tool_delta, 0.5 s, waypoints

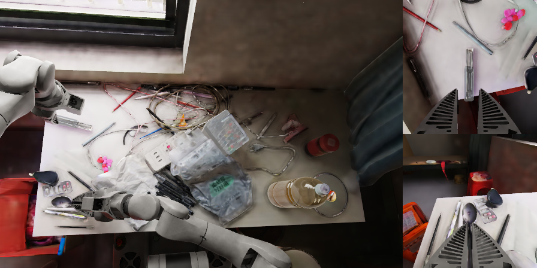R -273 1000 4, -78 62 4, 5 0 100, 6. L -339 923 287, -17 98 3, -21 -1 -98, 45. Camera 1020, 14 96 25, 99 -15 0

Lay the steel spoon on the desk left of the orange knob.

R533501474500501501494 L500500500500500500501
